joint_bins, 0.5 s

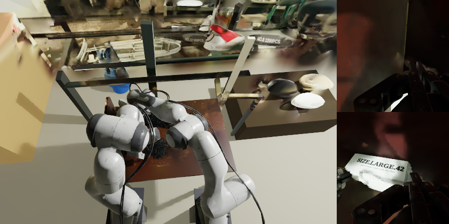R joints 29 63 14 -69 55 116 72, 464 373 65, -49 71 -50, 87 44 -23, 2. L joints -28 18 15 -153 64 125 -82, 315 356 41, -7 83 -56, -10 55 83, 7. Camera -111 11 1247, 51 0 -86, 1 -100 1

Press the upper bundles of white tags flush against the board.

128 127 130 127 127 130 128 5 130 130 129 133 128 128 132 20
